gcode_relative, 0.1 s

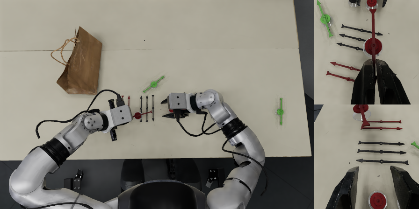R 277 -19 51, -8 81 -58, 100 7 -3, 37. L 247 95 84, 19 -61 -77, -97 -25 -5, 3. Camera 149 7 860, 18 0 -98, -2 -100 0

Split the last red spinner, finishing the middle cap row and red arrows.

T1 G91 G1 X-0.5 Y0.1 Z-0.4 A0.0 B0.0 C0.0 S37.6
T2 G91 G1 X0.0 Y0.3 Z0.1 A0.0 B0.0 C0.0 S0.0
